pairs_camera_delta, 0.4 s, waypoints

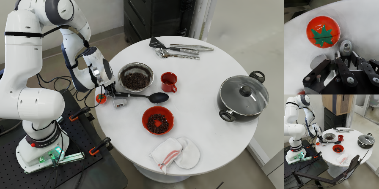R -155 -5 1505, 24 57 79, 17 -82 54, 29. Camera 1272, 0 -55 -83

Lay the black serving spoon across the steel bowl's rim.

position x=-16 y=-13 z=-77 rotation rx=+0.0 ry=-0.7 rz=-1.1 grip=-29
